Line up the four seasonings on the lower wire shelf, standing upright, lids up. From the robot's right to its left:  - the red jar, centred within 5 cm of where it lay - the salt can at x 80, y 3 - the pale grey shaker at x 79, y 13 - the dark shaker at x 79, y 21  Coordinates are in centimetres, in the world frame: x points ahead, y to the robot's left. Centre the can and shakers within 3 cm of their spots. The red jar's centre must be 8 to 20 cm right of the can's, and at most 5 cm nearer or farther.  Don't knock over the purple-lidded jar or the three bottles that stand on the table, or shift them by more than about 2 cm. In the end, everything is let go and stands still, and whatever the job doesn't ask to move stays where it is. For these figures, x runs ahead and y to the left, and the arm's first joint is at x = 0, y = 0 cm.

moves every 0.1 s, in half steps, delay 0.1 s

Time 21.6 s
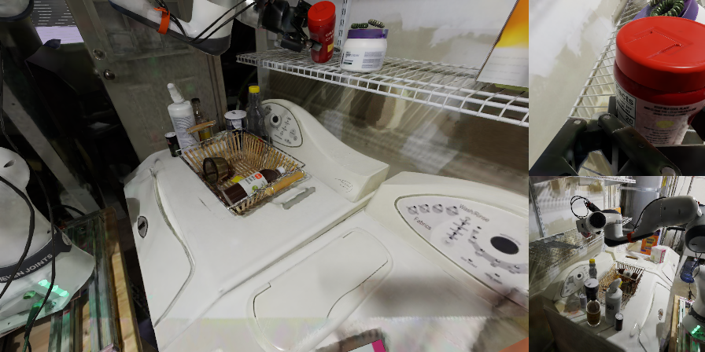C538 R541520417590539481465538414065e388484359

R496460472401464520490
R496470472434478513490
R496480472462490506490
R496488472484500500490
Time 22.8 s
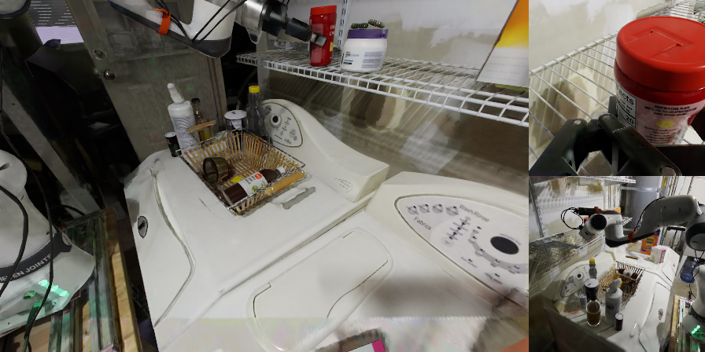C538 R541521417590538481479502402065e389483357

R496510470503506501490
R496510470503508501490
R496510470503508501490
R496510470503508501490
R496510470503508501490
R496508470503508501490
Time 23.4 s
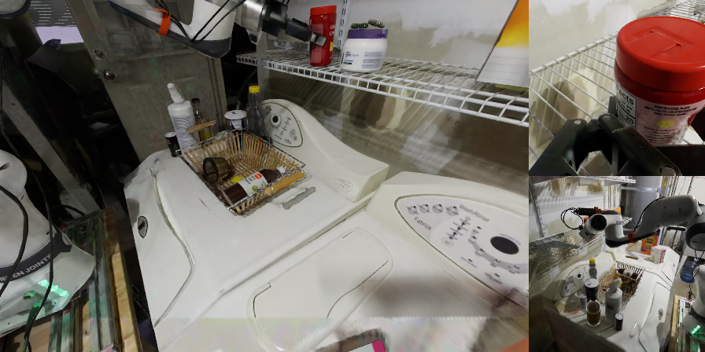C538 R541522417591538481479502402065e389483357

R496510470503506501490
R495510471504506502490
R498500485504506502490
R499490498504506502490
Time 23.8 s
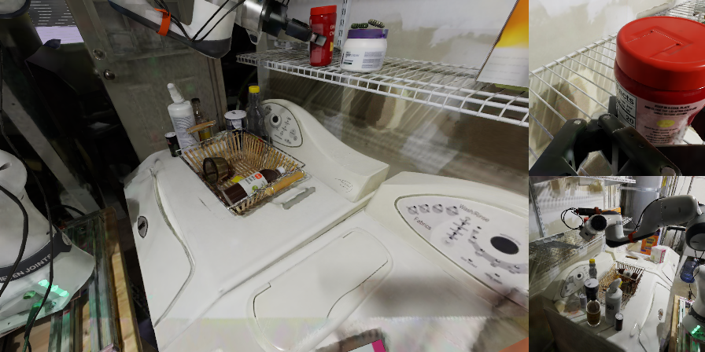C538 R541521417591537481478502402065e389483357

R499484494504506502490
R498480489504506502490
R499480482501506502490
R500480477
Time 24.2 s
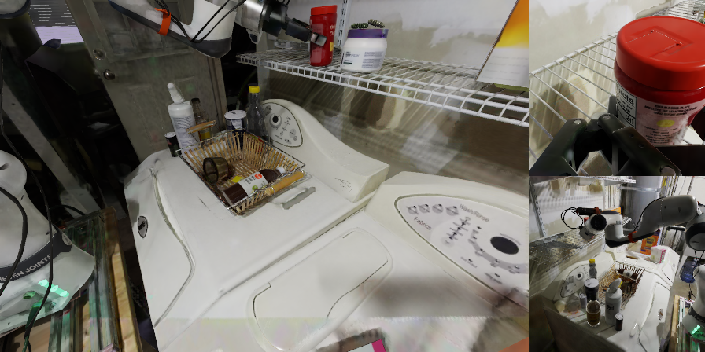C538 R541521417590538481478503402065e389484357

R501482474
R500484472
R500488472
R499492475
R498494476
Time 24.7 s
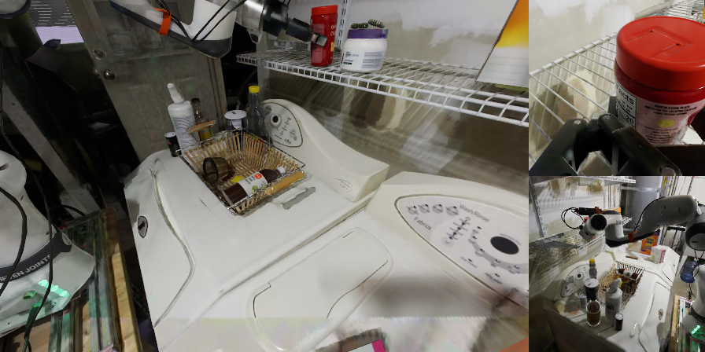C538 R542521416590538480478503403065e390483357

R498498476
R496502477
R496506477
R496506477
R496506477
R498506476
R498506476
R496506477
R496506477
R498506476
R496506477
R496492477
R496480477
R498470476
R498460473
R497456471
R496454472
R494460478
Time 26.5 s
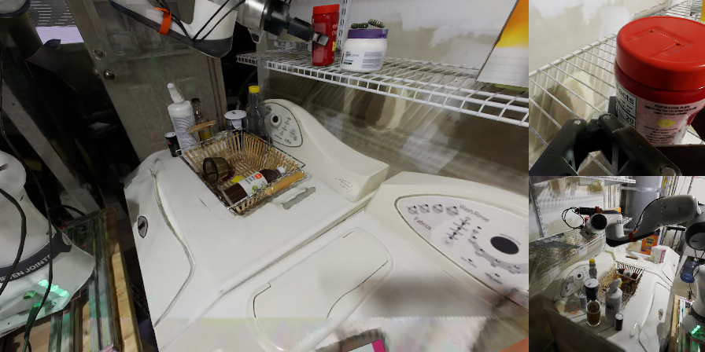C538 R542520414590538480477502403065e390483357

R493466481
R493474483
R493480483
R493484483
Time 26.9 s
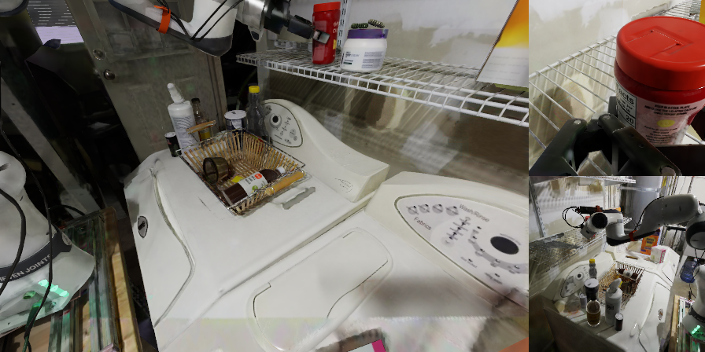C538 R542521414590538480477502403065e390483356

R493486483
R495484484
R495484484
R495488484
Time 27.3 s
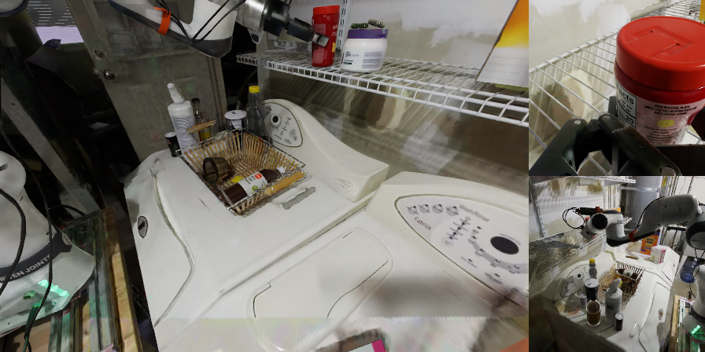C538 R542522414590538480477501403065e390483356

R495492484
R495494484
R495498484
R495500484
R495502484
R495502484
R495502484
R495502484
R495502484
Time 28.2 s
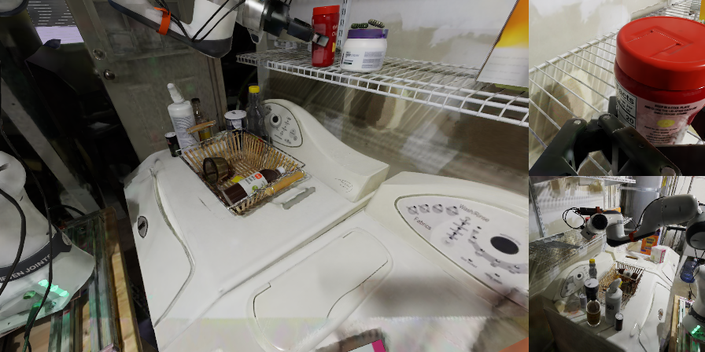C538 R542522414590538480477502403065e390483356

R495504484
R495504484
R495504484
R495504484
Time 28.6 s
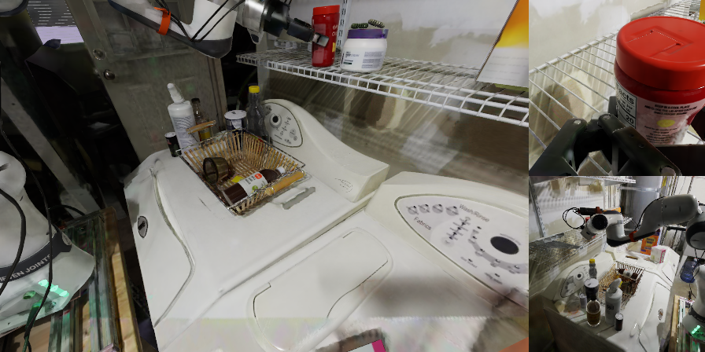C538 R542521414590538480477502403065e390483356

R496502489504504500490
R497500495504504500490
R497500495504504500524
R497500495504502500524
R497500495504502500524
R497496495504502500517
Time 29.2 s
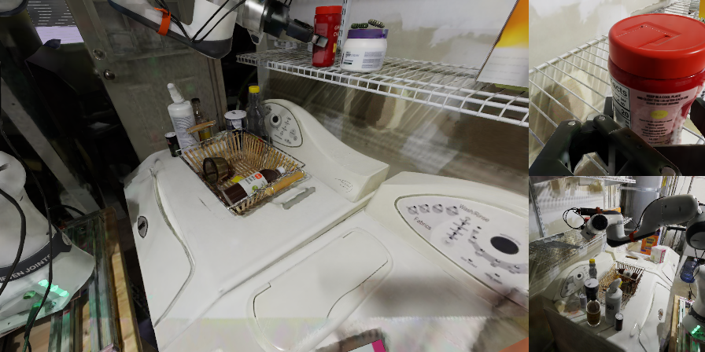C538 R542523414590539479477503403080e390483356

R500486496503502498508
R501480497
R501480497
R501480497
R501480497
R501480497
R501480497
R501480497
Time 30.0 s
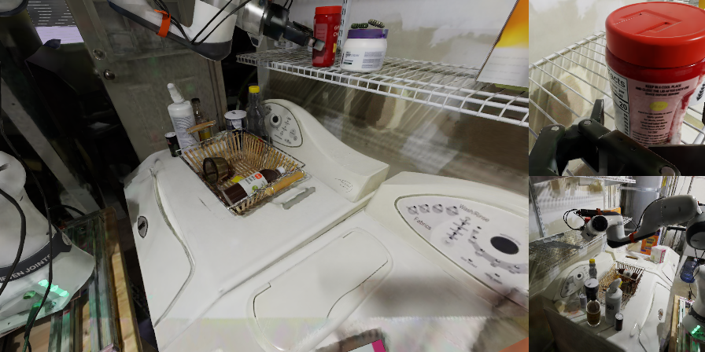C538 R541524413590539479476503403088e390483356

R488476500
R474472503
R448468509
R423468515
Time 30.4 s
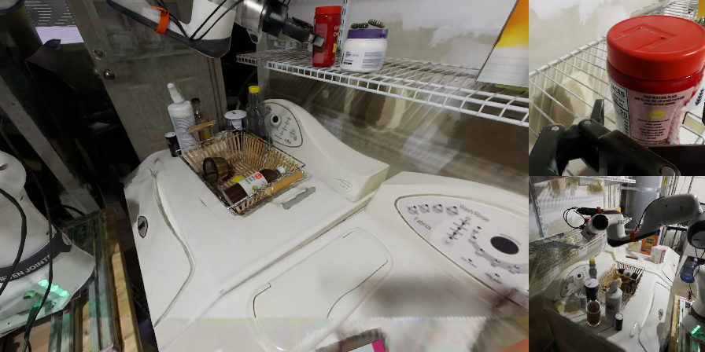C538 R539519415591537480476505403088e388481354

R423478510
R412494507502506508500
R404508502504510511500
R397518502505514513500
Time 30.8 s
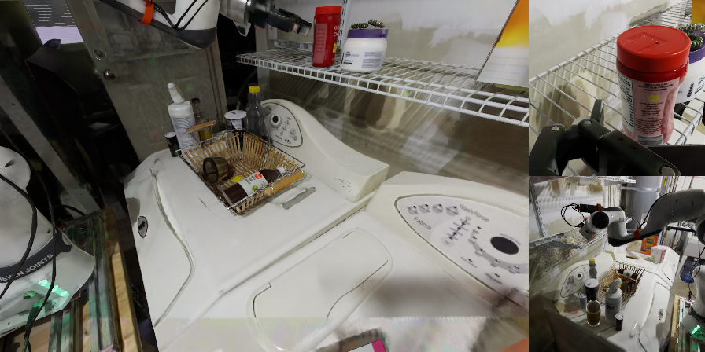C538 R529516417590538478474505403088e384478351

R393530507509518516500
R392540509511522519500
R395548510512524521500
R424540505510520517500
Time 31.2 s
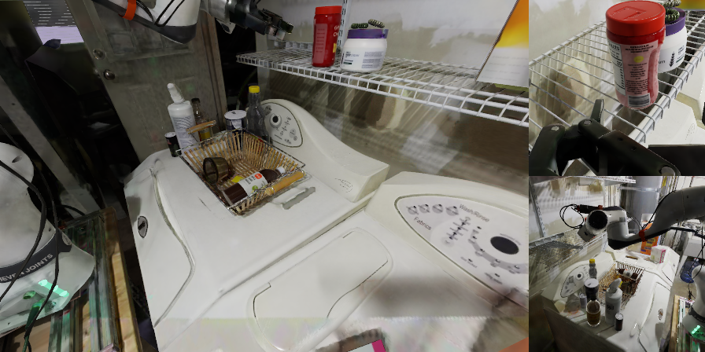C538 R515519420585544472465508407088e380476349

R426544508510520517500
R428546512511522519500
R418550518512526521500
R437536518509520516500
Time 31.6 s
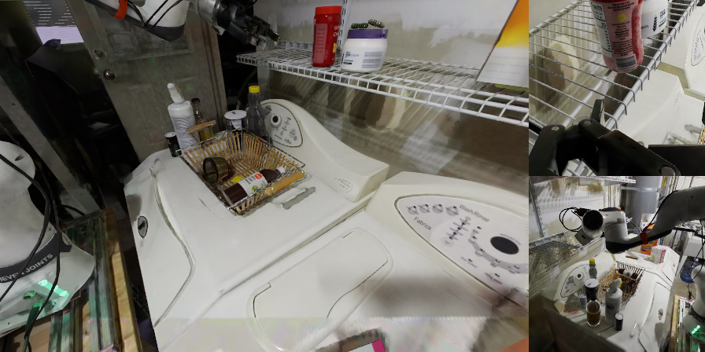C538 R504525422578553467456510411088e378477349

R439536526508522514478
R440544532508524514478
R432552539509528516480
R449542536506522510490
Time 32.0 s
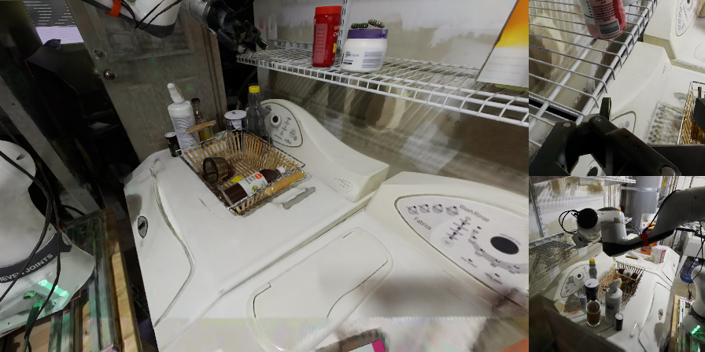C538 R494530425570561463446511416068e377478352

R450546541506522510500
R449550543507524512500
R440556548509528516500
R457544541505522513500
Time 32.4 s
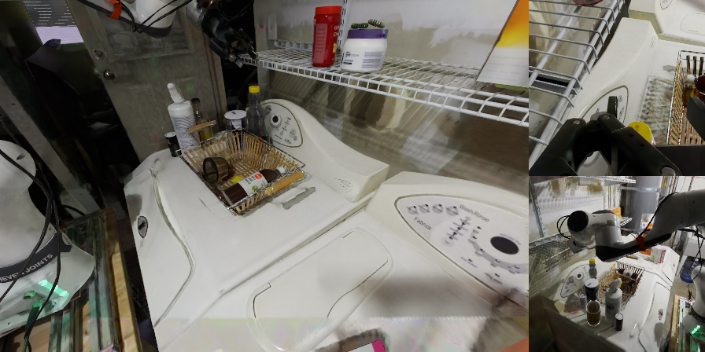C538 R484537431561567459436511424066e376481359

R458548547504522511500
R459554549507524512500
R451562556509526516500
R464550546507520512500
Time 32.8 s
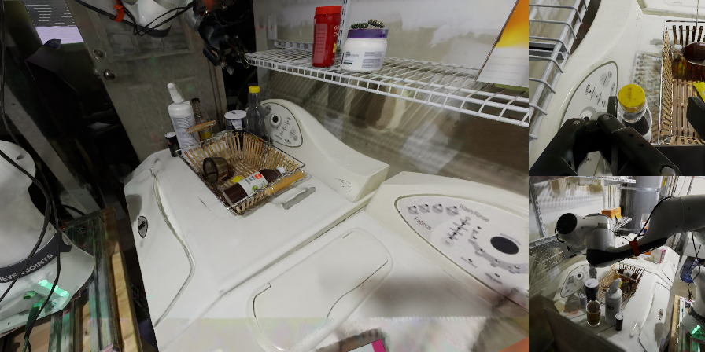C538 R476544437553573456428510431066e377485365

R467554551507522512500
R465560555507524512500
R459568561509526516500
R470554552505520513500
